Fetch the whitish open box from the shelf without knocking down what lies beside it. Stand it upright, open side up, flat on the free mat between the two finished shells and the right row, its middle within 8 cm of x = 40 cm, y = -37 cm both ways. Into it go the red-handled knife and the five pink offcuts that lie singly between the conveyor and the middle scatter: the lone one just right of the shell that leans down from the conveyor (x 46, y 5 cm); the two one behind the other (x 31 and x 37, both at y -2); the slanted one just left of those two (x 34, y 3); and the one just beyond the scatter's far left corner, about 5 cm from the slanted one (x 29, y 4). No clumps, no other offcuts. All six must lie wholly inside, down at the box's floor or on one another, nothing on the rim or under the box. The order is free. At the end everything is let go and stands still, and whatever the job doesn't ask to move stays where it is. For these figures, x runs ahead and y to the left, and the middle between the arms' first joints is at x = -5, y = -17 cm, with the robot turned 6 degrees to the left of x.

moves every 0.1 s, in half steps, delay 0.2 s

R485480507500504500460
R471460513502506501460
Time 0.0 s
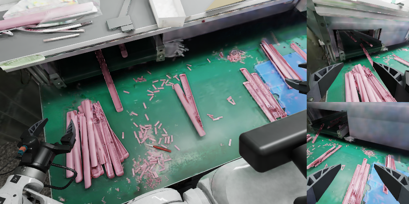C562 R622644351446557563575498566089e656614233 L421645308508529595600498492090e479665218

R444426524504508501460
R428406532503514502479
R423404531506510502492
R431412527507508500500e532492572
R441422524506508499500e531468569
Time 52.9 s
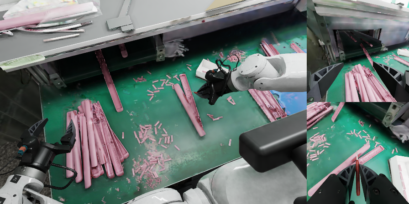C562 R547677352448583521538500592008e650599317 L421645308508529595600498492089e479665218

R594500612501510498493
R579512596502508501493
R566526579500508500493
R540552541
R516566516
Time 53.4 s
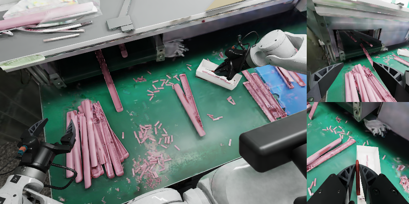C562 R568678378449583525544500590008e654599312 L421645308508529595600498492089e479665218

R506574499
R503570500
R501542498
R500514497
R497500500
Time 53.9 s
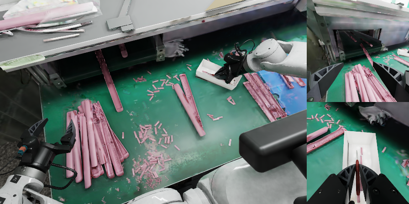C562 R571692382450583525545500589008e651601316 L421645308508529595600498492089e479665218

hold
hold
R498500499500500500514
R500498500500500500514
R505476496500500500510
R511452495
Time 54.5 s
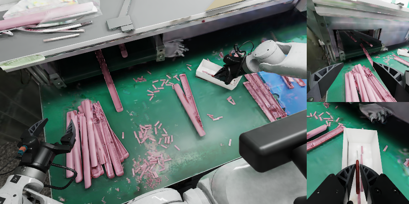C562 R572694382450583525545500589016e651601315 L421645308508529595600498492089e479665218

R519420494502500501540
R526398491502500501540
R523406495503500502534
R517422497503500502515
R510460497502502501505
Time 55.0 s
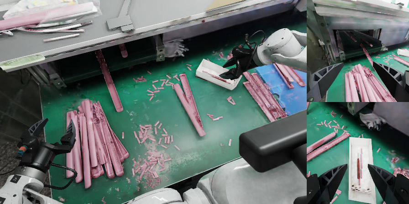C562 R576677379451584524545501589060e656599308 L421645308508529595600498492089e479665218

R503486502
hold
hold
hold
hold
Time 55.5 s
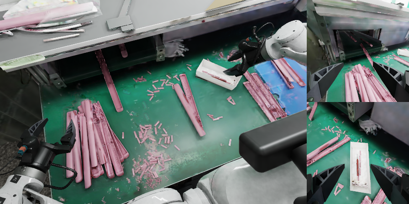C562 R577670379450583525545500589070e659599304 L421645308508529595600498492089e479665218

hold
hold
hold
hold
hold
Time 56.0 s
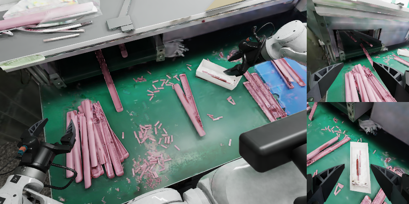C562 R578670379450583525545500589070e659600304 L421645308508529595600498492089e479665218

hold
hold
hold
hold
hold
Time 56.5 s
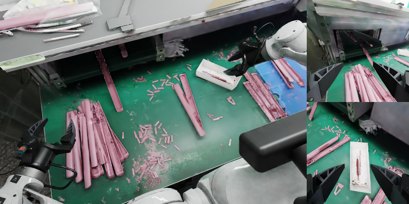C562 R578670379450583525545500589070e659600304 L421645308508529595600498492089e479665218

done
